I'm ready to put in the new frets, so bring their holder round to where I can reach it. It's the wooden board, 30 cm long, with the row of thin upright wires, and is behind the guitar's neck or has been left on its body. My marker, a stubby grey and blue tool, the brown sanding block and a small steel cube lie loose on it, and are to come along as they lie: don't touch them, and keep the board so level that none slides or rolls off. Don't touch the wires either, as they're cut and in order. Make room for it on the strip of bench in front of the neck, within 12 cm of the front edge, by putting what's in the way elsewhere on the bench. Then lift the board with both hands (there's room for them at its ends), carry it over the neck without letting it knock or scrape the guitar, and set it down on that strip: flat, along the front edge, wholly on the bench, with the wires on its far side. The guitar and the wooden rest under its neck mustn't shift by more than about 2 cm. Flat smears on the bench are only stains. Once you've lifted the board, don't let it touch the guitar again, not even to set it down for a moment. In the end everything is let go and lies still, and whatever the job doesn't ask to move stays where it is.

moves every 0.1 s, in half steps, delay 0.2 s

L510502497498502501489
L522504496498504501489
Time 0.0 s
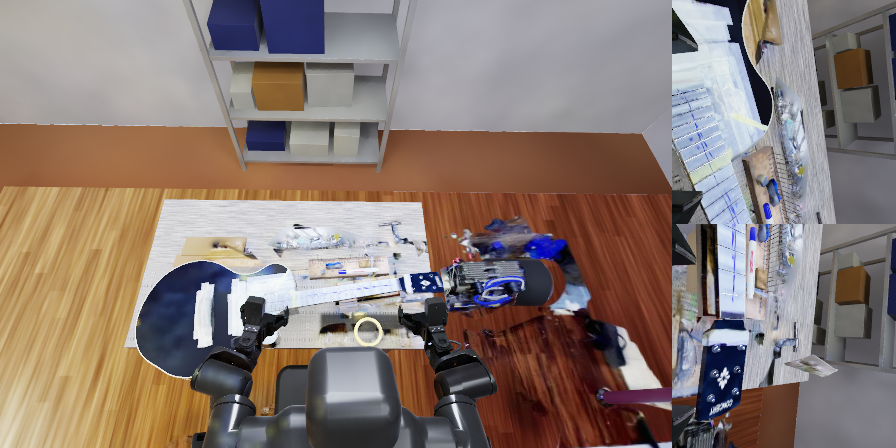C562 R571773327493558581599498511108e586766210 L457774326514559579598500483107e436767213

L547506492497510502479
L563512487494514502485e485502524
L547506492497510502491e479500518
L541510494495510504486
L560512490494514502488
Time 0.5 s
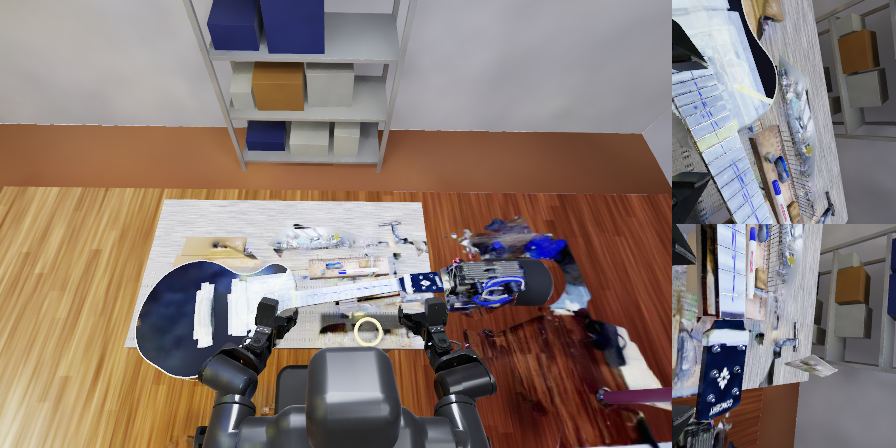C562 R571773327493558581599498511108e586766210 L467776324519562576597500476086e436768216

L569512488494514502492
L569514485494514502489
L572516486494514502491e505508536
L569516488492514503494e497506542
L561522491494514505491
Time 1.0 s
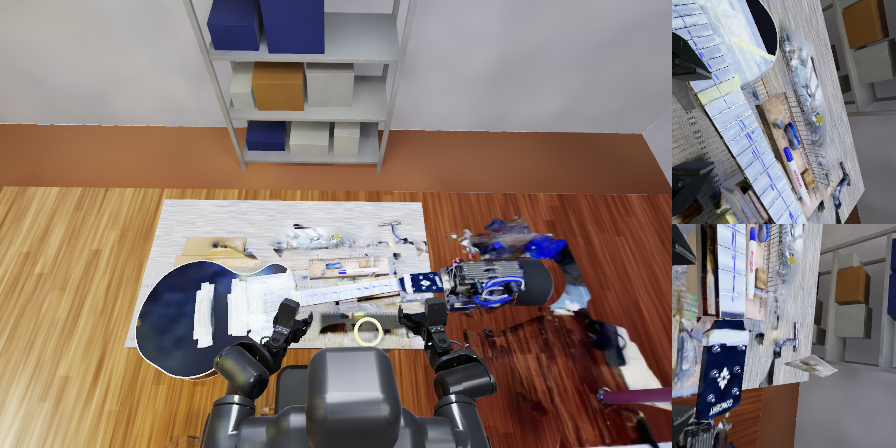C562 R571773327493558581599498511108e586766210 L482780321525567570594501465069e438770222

L561526491494514505492
L563526487492514503494
L562530489494514502491
L563534487495516504492
L559536485494516505495
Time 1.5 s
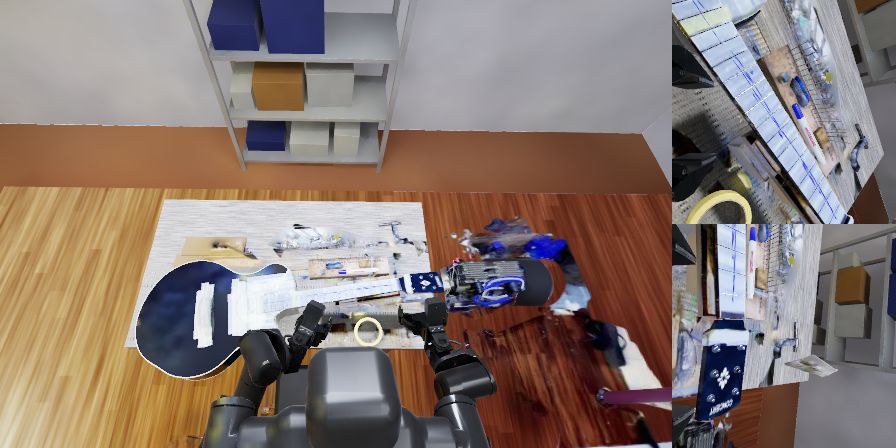C562 R571773327493558581599498511108e586766210 L498786318531572563589501454057e439771231

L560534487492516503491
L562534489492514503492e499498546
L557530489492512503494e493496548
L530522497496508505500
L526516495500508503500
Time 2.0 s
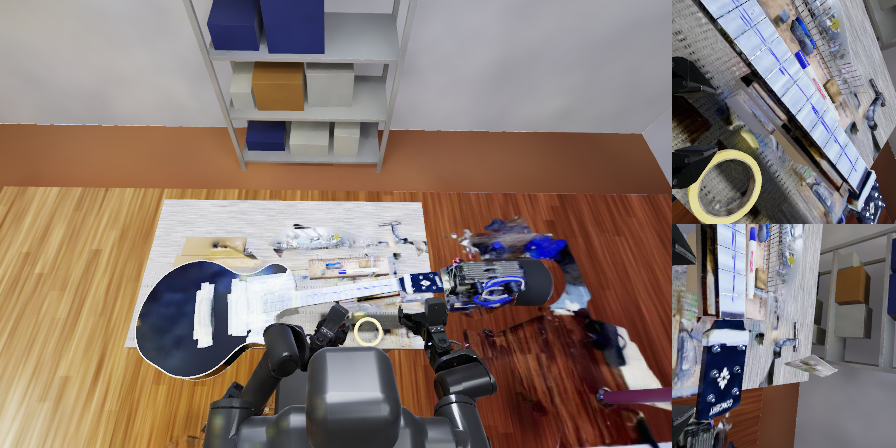C562 R571773327493558581599498511108e586766210 L513794314537576553582500443044e440771238

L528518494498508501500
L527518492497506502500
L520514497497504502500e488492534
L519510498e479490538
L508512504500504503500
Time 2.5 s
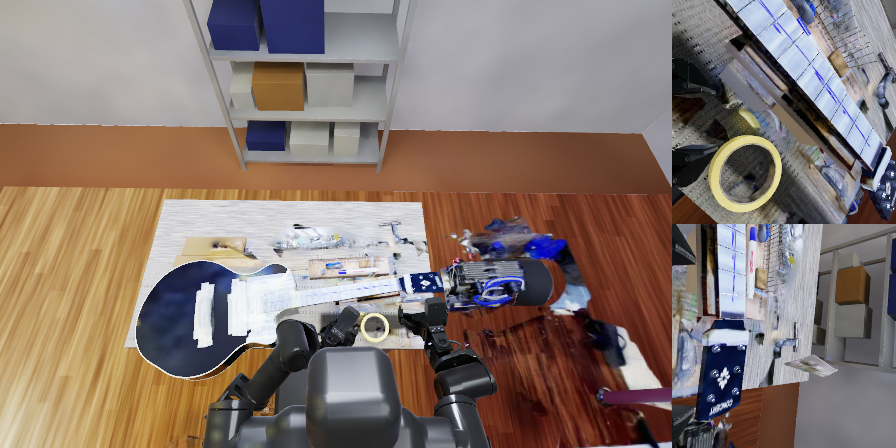C562 R571773327493558581599498511108e586766210 L521799312539578549579500438043e440771244

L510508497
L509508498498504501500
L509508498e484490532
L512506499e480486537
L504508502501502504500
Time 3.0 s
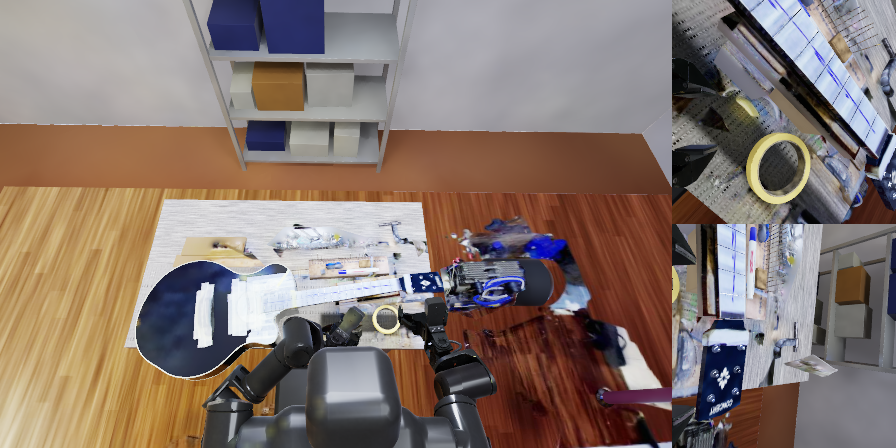C562 R571773327493558581599498511108e586766210 L524801312540579547577499436043e438769249

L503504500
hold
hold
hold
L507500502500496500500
